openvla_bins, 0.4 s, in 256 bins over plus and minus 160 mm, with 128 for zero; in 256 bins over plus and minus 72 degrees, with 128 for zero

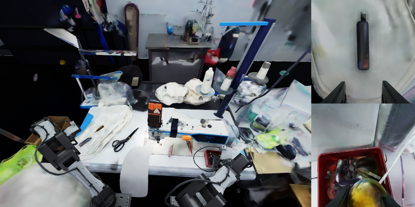R 373 323 799, 17 2 99, 97 16 -17, 27. L -519 242 867, 24 48 84, 73 48 -48, 38. Camera 882, 0 -70 -71

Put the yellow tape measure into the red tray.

123 138 136 125 125 131 60 128 128 128 128 128 128 100
